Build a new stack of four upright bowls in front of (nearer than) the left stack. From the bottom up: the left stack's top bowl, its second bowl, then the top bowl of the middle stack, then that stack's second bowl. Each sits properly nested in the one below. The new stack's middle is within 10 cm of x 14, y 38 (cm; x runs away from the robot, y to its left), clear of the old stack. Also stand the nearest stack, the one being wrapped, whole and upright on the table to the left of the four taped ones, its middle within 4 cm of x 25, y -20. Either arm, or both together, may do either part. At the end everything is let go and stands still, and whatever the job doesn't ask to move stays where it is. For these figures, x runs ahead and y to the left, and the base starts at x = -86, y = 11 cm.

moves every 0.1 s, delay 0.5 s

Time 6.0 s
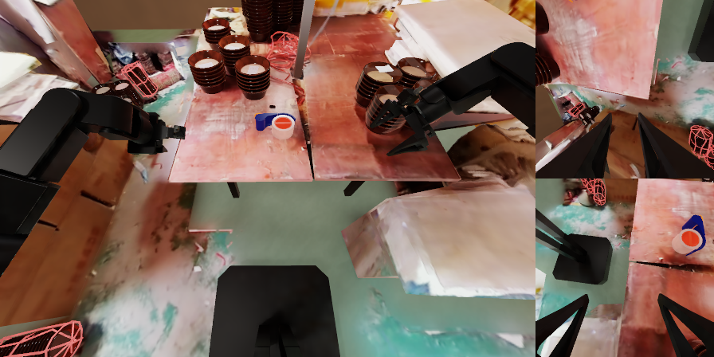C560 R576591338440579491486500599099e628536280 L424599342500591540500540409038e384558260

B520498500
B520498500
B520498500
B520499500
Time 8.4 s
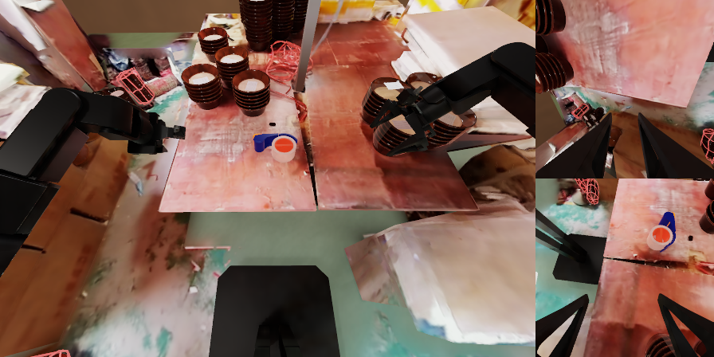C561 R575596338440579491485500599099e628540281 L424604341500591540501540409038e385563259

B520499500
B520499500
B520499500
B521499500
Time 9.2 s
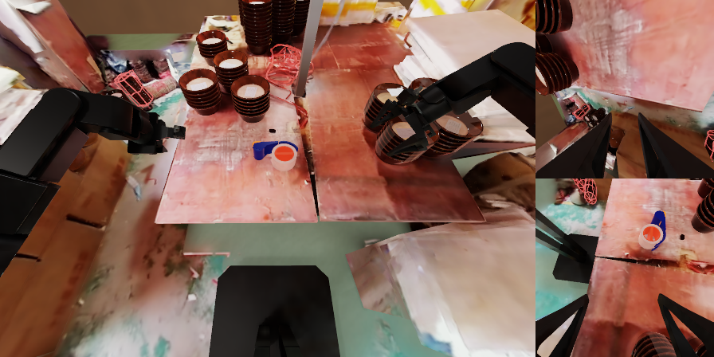C560 R576595338440579491485500599099e629539281 L424603341500591540500540409038e385562260

B520498500
B520498500
B520499500
B520499500
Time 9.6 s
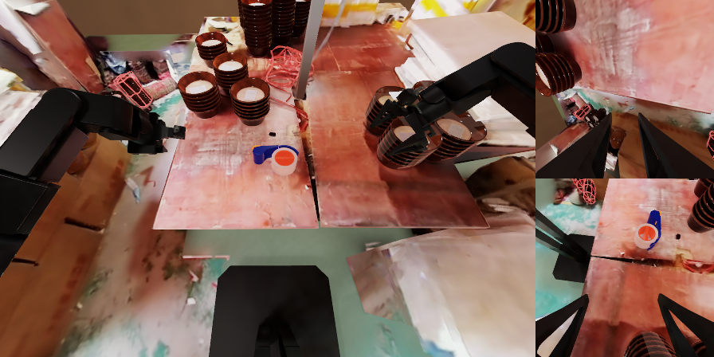C560 R577595334440579491486500599099e630540276 L426604337500591540500540409038e386562256

B520499500
B520499500
B521499500
B521499499
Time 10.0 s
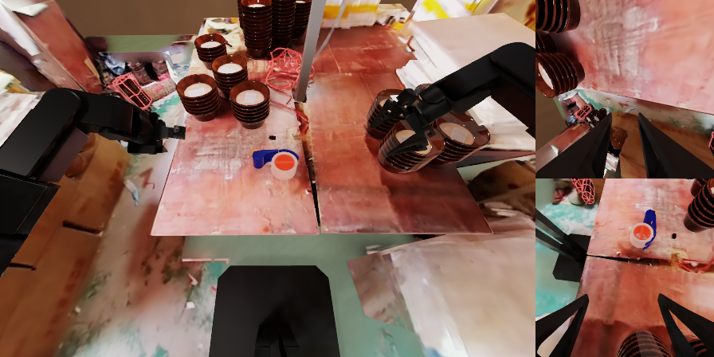C560 R579597335440579492487500599099e631541277 L427605339500591540499540409038e387564259

B521499500
B521498500
B520498500
B520498500
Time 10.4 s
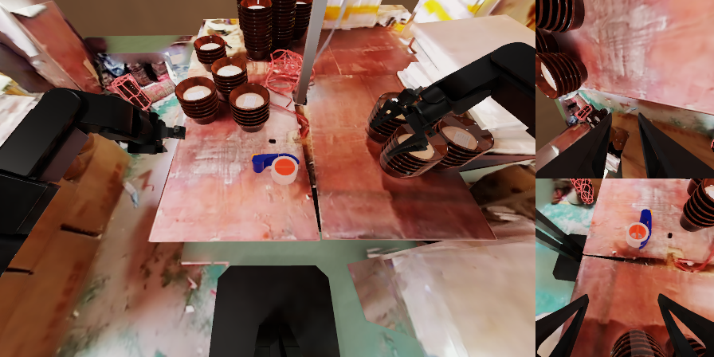C560 R577596337440579491485500599099e630540280 L426604340500591540500540409038e387563259

B520499500
B520499500
B520499500
B520499500
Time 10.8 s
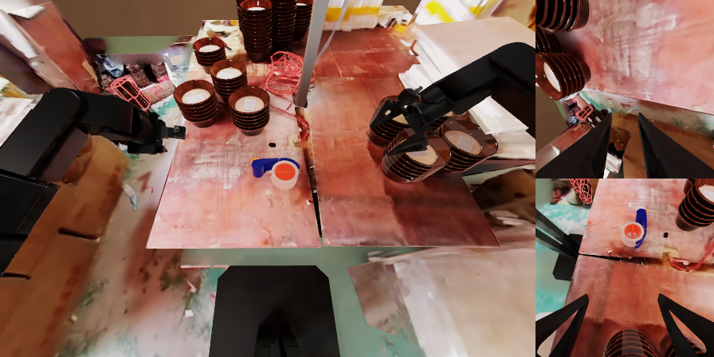C560 R578597340440579491486500599099e630541282 L426605344500591540500540409038e386564263

B521499500
B521499500
B521499500
B521498500
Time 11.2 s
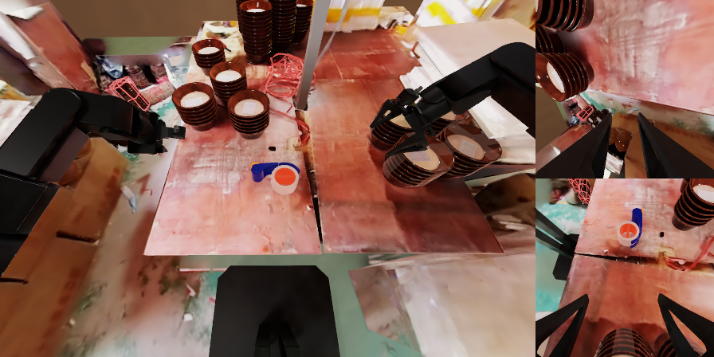C560 R579594338440579491486500599099e632539280 L428603341500591540500540409038e388561260

B520498500
B520498500
B520499500
B520499500
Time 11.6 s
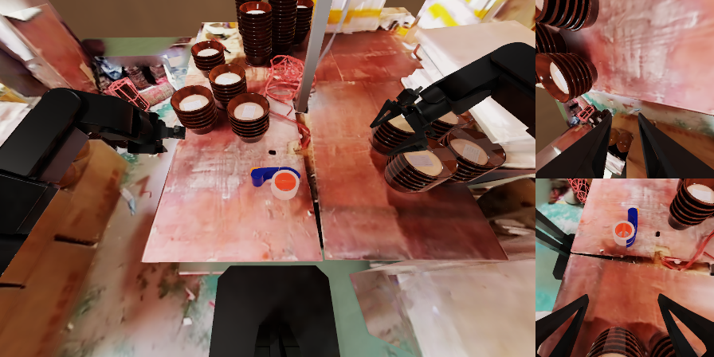C560 R577597337440579491486500599099e630541280 L425605341500591540500540409038e386564260

B520499500
B520499500
B521499500
B521499500
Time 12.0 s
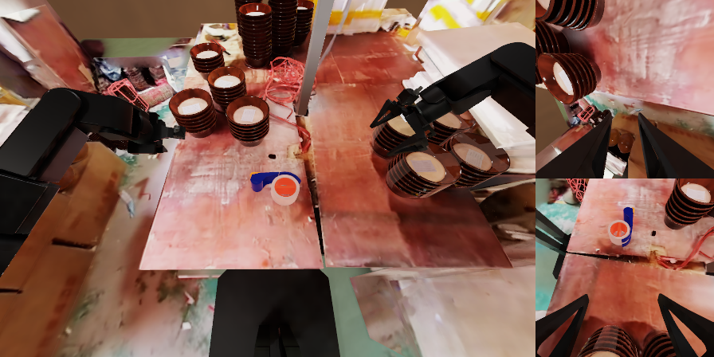C560 R575594341440579491486500599099e628539283 L424603345500591540500540409038e384561264

B521499500
B521498500
B520498500
B520498500
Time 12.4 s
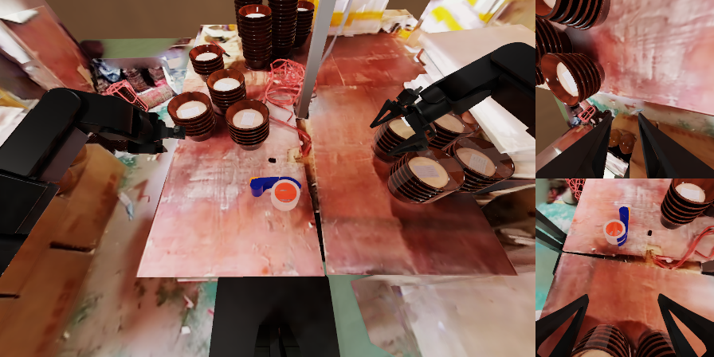C560 R575596335440579491486500599099e627540277 L423604338500591540500540409038e384563257

B520499500
B520499500
B520499500
B520499500
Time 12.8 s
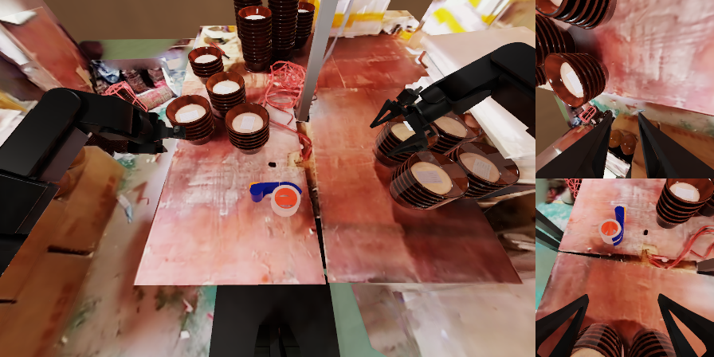C560 R576596338440579492487500599099e628541279 L425605343501591540499540409038e384563263

B520499500
B521499500
B521499500
B521499500
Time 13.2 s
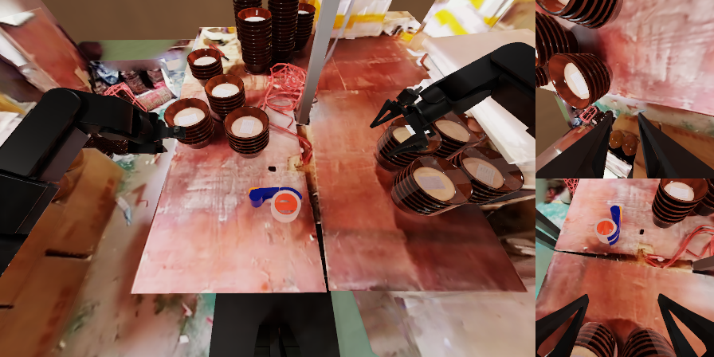C561 R576595333440579491486500599099e628540275 L425604338500591540500540409038e385562257

B521498500
B520498500
B520498500
B520499500
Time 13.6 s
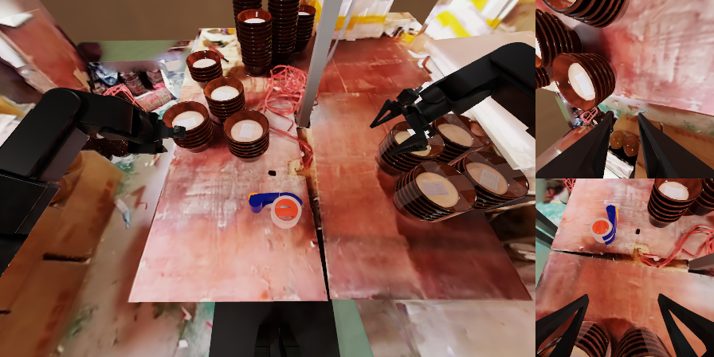C560 R577596336440579491486500599099e630540279 L426604340500591540500540409038e386563259

B520499500
B520499500
B520499500
B521499500
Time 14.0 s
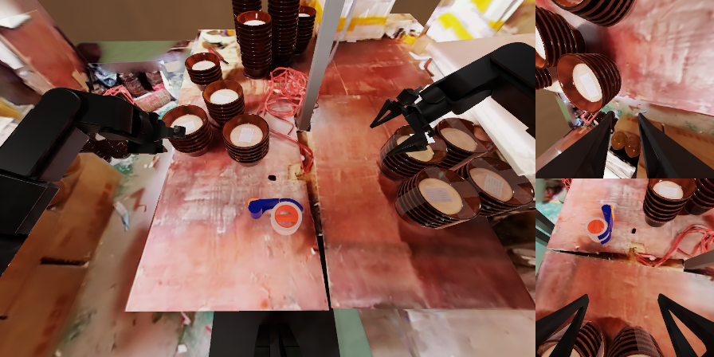C560 R580597333440579491486500599099e633541275 L429605336500591540500540409038e389564255

B521499500
B521499500
B521498500
B520498500
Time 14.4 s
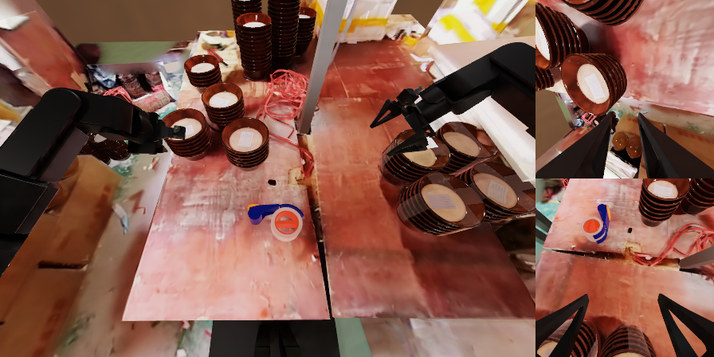C560 R575594336440579491486500599099e627538278 L424602341500591540500540409038e384561260

B520498500
B520499500
B520499500
B520499500
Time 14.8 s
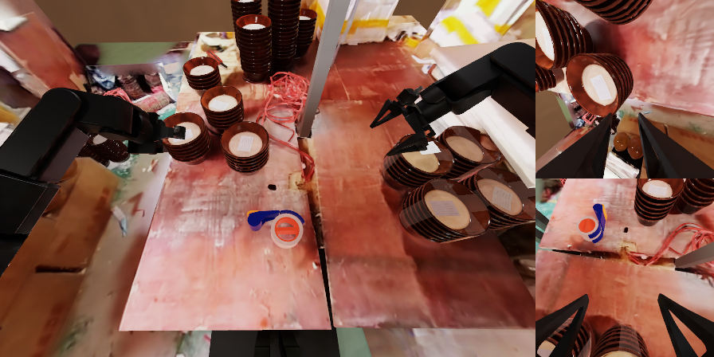C560 R572594339440579491486500599099e625538281 L421602343500591540500540409038e381561262

B515499500
B511499500
B506499500
hold
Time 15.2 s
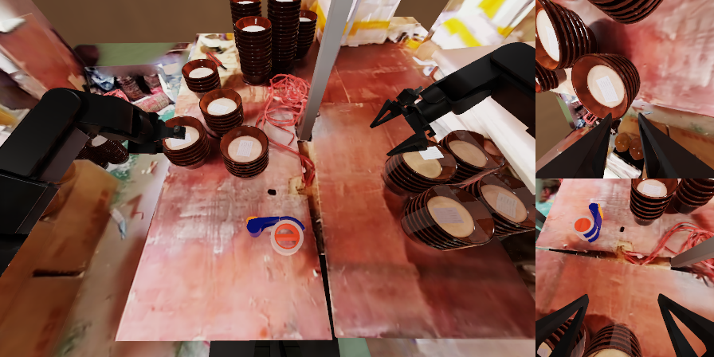C560 R581597333440579492487500599099e633541275 L430605339501591540499540409038e389564258

hold
hold
hold
L500511494
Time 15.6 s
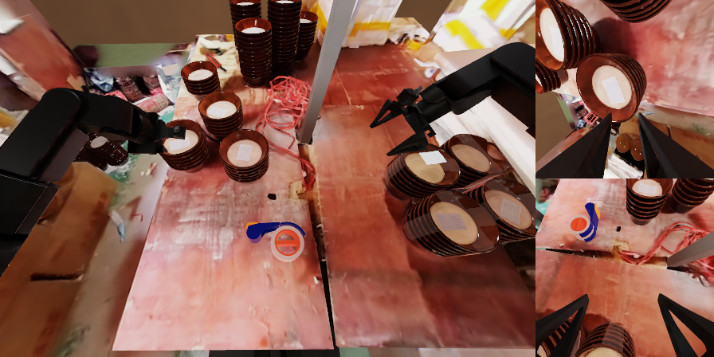C560 R575593339440579491486500599099e627538281 L424602343500591540500540409038e384560262

L501523489501499500500
L503527487
L505520493
L503510503501500499486
L501509504500500499486
L500509504499500500481
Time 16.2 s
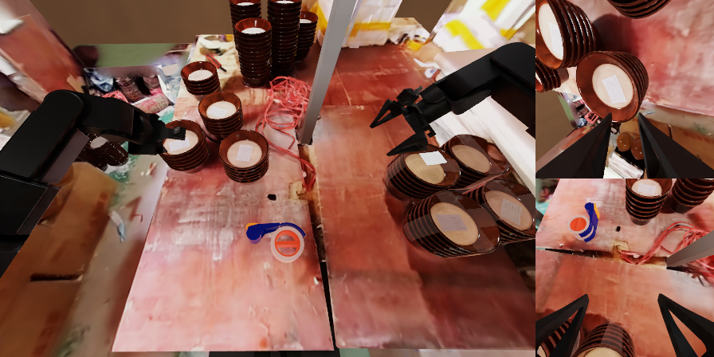C560 R575593339440579491486500599099e627538281 L422606342498591541500541409038e384561261

L499507504499499500490
L500504502500500500495
hold
hold
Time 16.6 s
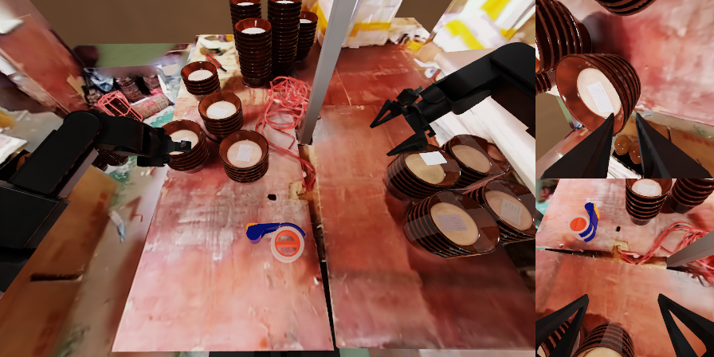C560 R575593338440579491486500599099e627538281 L424613341500591541500541409020e385565259

hold
hold
hold
L499499501500500500489
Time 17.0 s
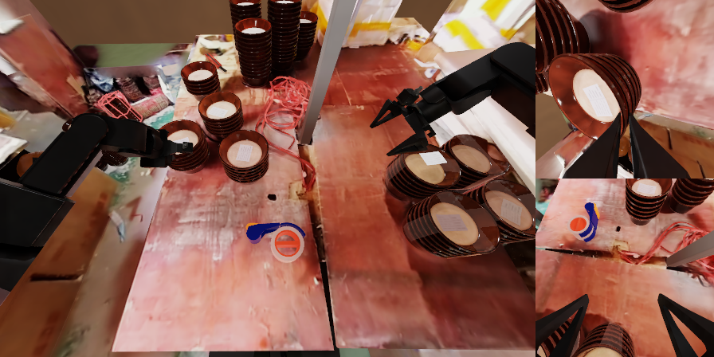C560 R575593338440579491486500599099e627538281 L424614342500591541500541409012e385565259

L499499501500500500489
L499500499499500500495
L499500499500500500495
L498501500
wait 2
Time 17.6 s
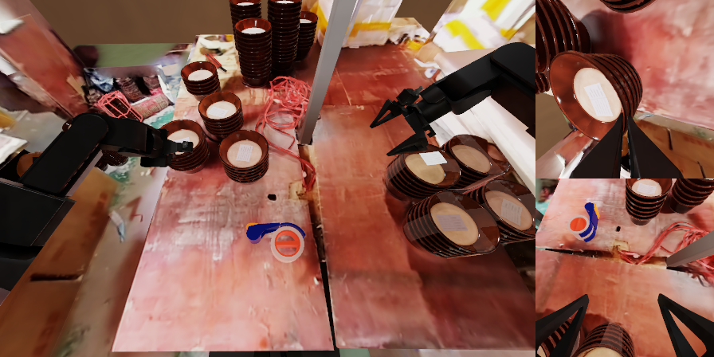C560 R575593338440579491486500599099e627538281 L424614342501591541500541409006e386565259

hold
hold
L500493503502500500496
L500485507505499500496
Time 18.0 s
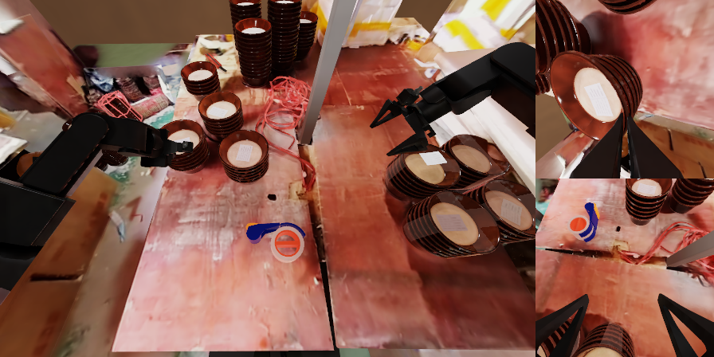C560 R575593338440579491486500599099e627538281 L424614342501591541500541409005e386565259

L501474508504500500496
L502463508503501500496
L500443511505500500496
L498429510506500500496
L499444484507500501496
L501465458507500502496
L508492432502503502496
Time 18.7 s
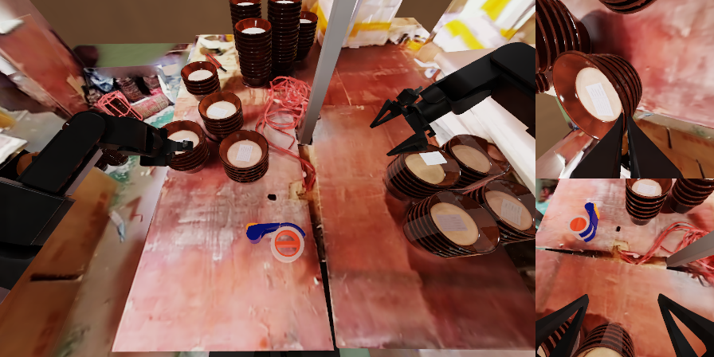C560 R575593338440579491486500599099e627538281 L425611342500592539500539408005e385564260

L514501427502504501496e475479448
L514497430504503500496e477473449
L511495429504504503496
L513507432503503501496
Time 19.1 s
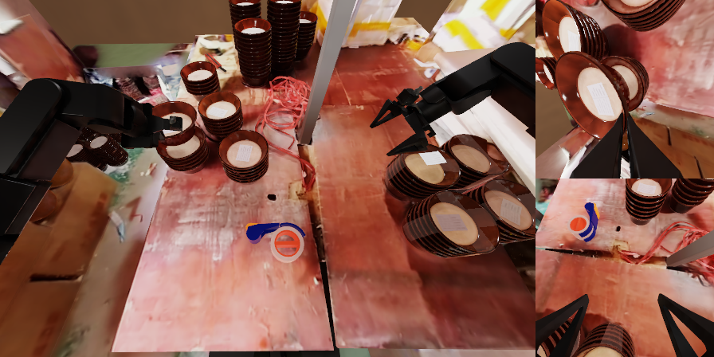C560 R575593338440579491486500599099e627538281 L426594332500590543503543410005e379556254

L516517434502504499496
L513534448500503499496
L510545463
L509546484
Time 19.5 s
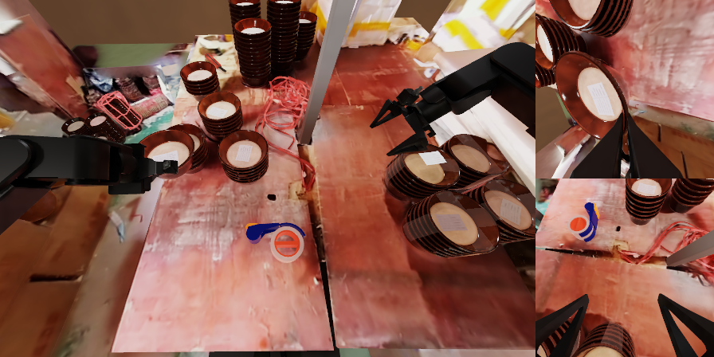C560 R575593339440579491486500599099e627538281 L429598305498590544503544410005e372550234

L508548489498499497496
L502534497
L501521500
L502507502
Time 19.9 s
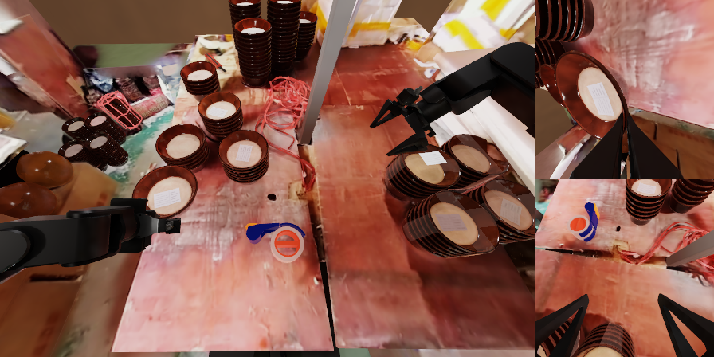C560 R575593339440579491486500599099e627538281 L431611288498588547498547412005e372550222

L503501501
L504497502
L504496502
L504496502
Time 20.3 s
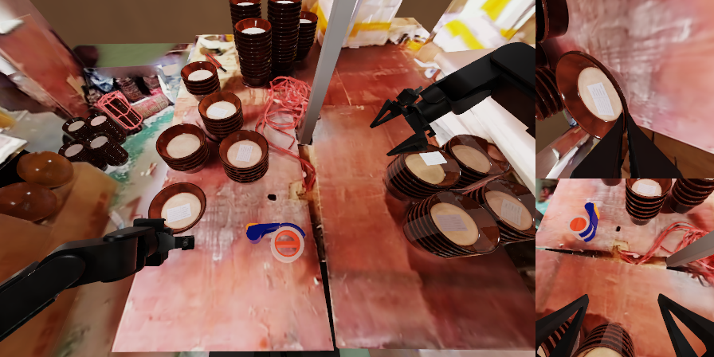C560 R575593338440579491486500599099e627538281 L432626285499590544499544410005e375558217

L504496502
L504497502
L503497501
L503497501
L502497501
L501498501
hold
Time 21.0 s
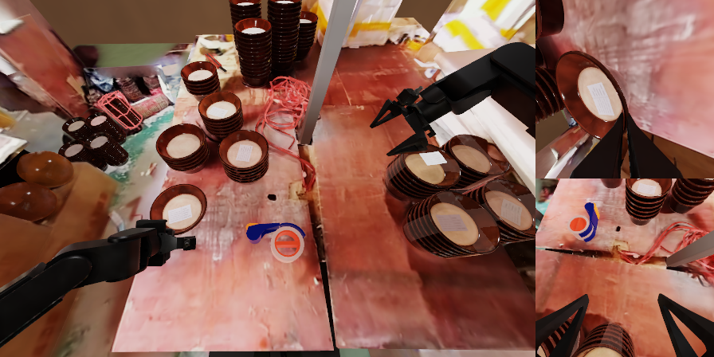C560 R575593338440579491486500599099e627538281 L432627285499590544500544410005e376559217

hold
L500508499500500499496
L500517498501500497496
L498522496
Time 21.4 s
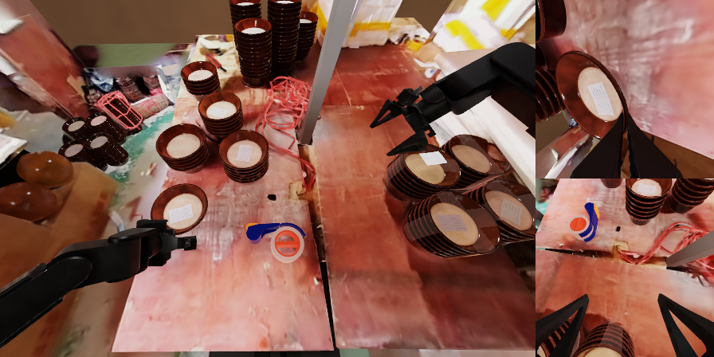C560 R575593338440579491486500599099e627538281 L433627285500590544500544410005e376560216

L495525492497498501496
L496518496
L497513497
L496508498498500501534
L496506497498500501534
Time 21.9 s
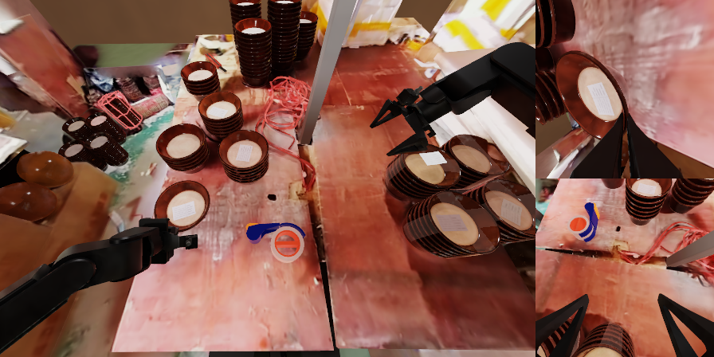C560 R575593338440579491486500599099e627538281 L434630286503588547501547412005e377561216

L497505497499500500525
L496505497499500501506
L495505496
L496505496
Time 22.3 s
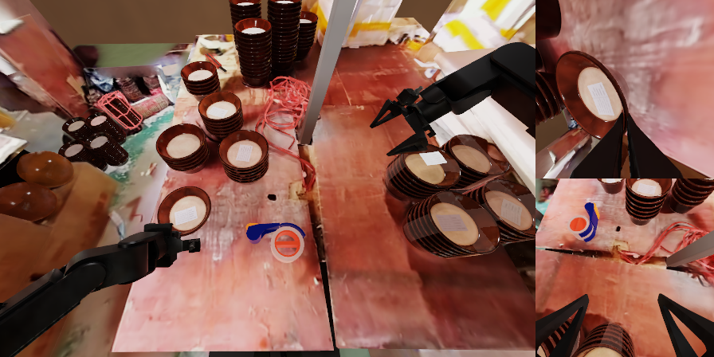C560 R575593338440579491486500599099e627538281 L434634285503588547501547412013e378563215

L497505497
L496504498
L497502499
L498501499
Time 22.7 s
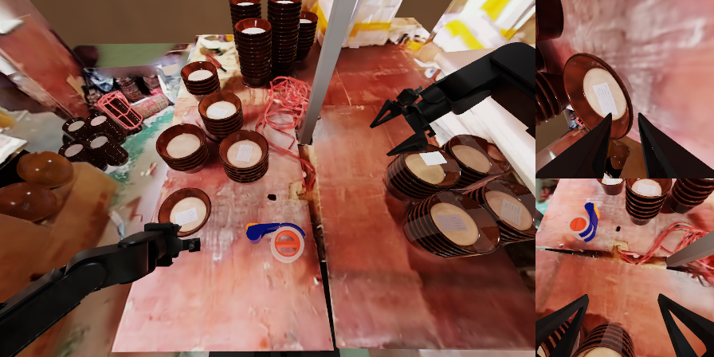C560 R575593338440579491486500599099e627538281 L434633286503588548502548412038e378563215

hold
hold
hold
hold
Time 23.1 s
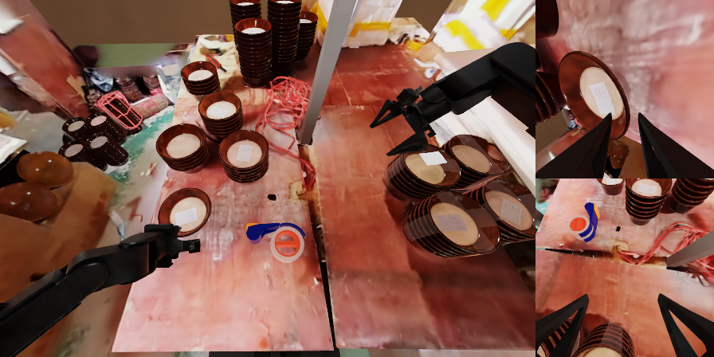C560 R575593338440579491486500599099e627538281 L433635285503588547501547412038e378562215

L500483499
L500466497
L498448518501501499500
L494440539
L489446568506501502500
L488457575505501502500
L485467578503499502500
L485474573500498501500
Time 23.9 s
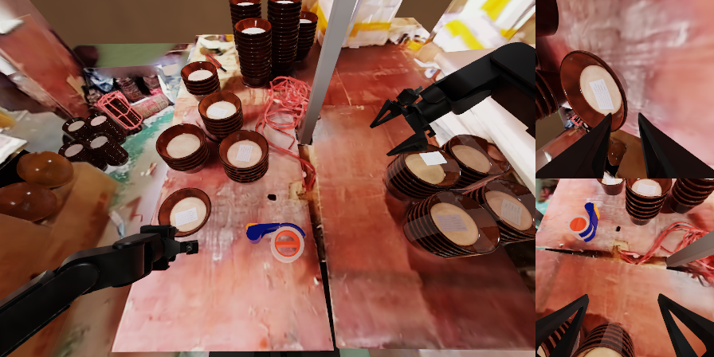C560 R575593339440579491486500599099e627538281 L433628282503592539503539408038e376560218

L490477572500498500500
L490479571499498500500
L492493560
L493507549499498499500
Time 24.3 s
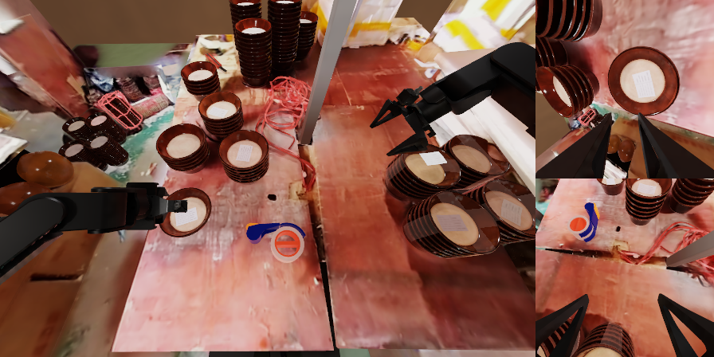C560 R575593338440579491486500599099e627538281 L428610308501591542499542409038e375557234

L498520521497499499500
L502519508
L503508501
L504504499
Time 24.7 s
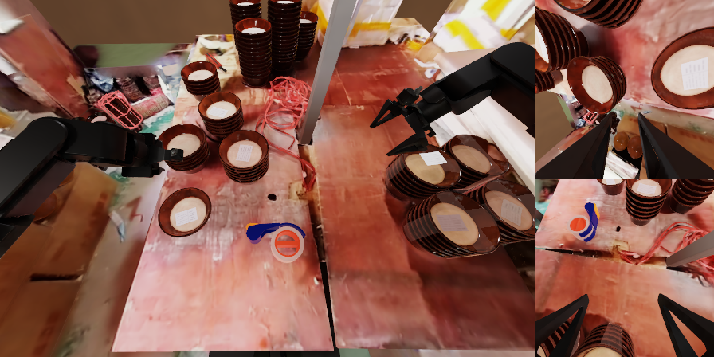C560 R575593338440579491486500599099e627538281 L423602337499591542499542409038e380559254

L505502500
L505501500
L505501500
L504501500
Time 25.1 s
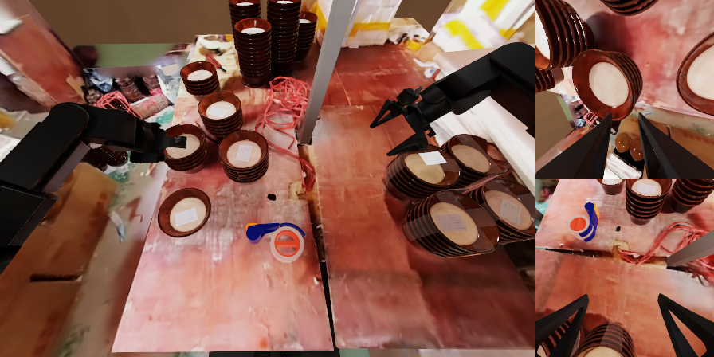C560 R575593338440579491486500599099e627538281 L422607340499591541500541409038e382561259

L503501500
hold
hold
hold
hold
